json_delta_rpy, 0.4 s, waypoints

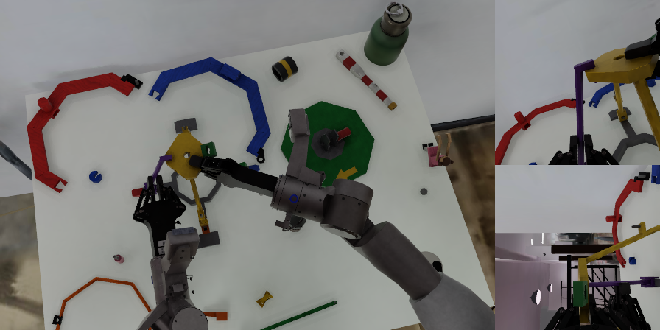R 432 61 163, 49 87 0, 0 0 -100, 11. L 442 143 85, 100 0 0, 0 -95 -32, 9. Camera 156 33 960, 31 -6 -95, -21 -98 0

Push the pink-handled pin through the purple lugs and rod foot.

{"right": {"position": {"x": -0.2, "y": -0.2, "z": 0.1}, "rotation": {"roll": 0.0, "pitch": 0.0, "yaw": 0.1}, "grip": 0.36}, "left": {"position": {"x": -2.7, "y": 0.4, "z": -0.4}, "rotation": {"roll": 0.4, "pitch": 0.0, "yaw": 0.0}, "grip": 0.32}}
